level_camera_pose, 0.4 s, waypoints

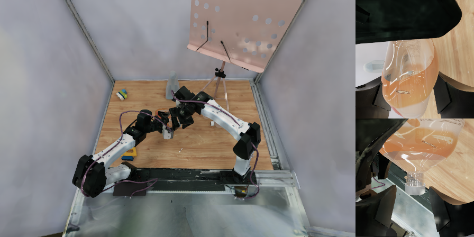R -20 751 371, -48 87 4, 80 42 42, 56. L -79 790 442, 79 44 44, -13 81 -57, 58. Camera 964, -3 87 49, 100 3 0
R495688343452587504580542542056 L480697360579544544487581443058

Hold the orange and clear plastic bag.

R510677348445583511583554509062 L471699363574531560509584446018
